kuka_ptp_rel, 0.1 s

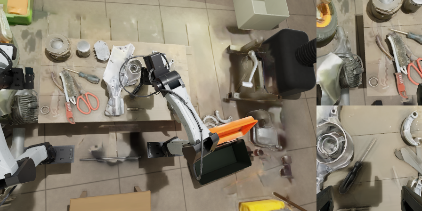R joints 25 87 83 -64 15 27, 330 -171 465, 45 -7 -89, -8 -100 4, 73. L joints 12 77 99 -85 5 12, 275 322 561, 46 1 -89, -2 -100 -2, 98. Camera 28 21 1278, 19 -25 -95, -4 -97 24

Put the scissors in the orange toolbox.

R: PTP_REL {A1 3.67, A2 2.40, A3 2.58, A4 0.09, A5 -0.65, A6 0.38}
R: GRIP(63.2)
